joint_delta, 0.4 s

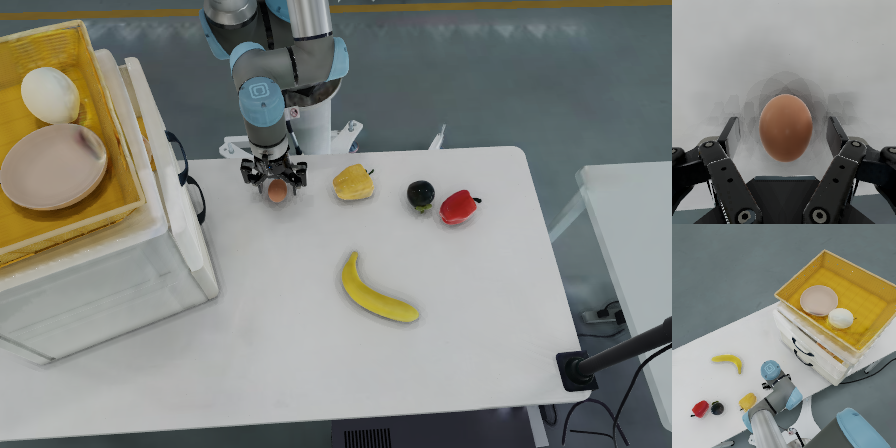R joints 131 -95 -141 -34 90 20, 359 133 25, 1 0 -100, 36 -93 0, 75. Camera 841 492 973, -43 -19 -88, -42 91 1

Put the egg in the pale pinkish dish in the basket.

R500489497514500500457
